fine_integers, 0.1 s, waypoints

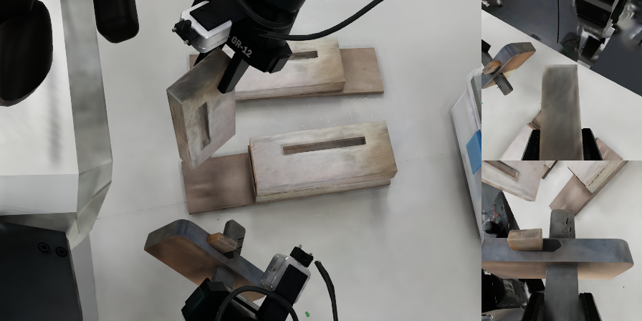R 165 -150 154, -17 69 -70, 63 -48 -62, 29. L 212 93 270, -54 -35 -76, -55 84 0, 28. Camera 161 -311 988, 7 37 -93, 98 -19 0
16528,-15026,15443,-21887,-8734,-1393,2873,21156,9255,27004,7018,-23523,2546,2812

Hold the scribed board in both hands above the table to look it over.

22065,-13866,13881,-23601,-17540,-694,1302,21207,9864,27860,6898,-23648,2535,1330
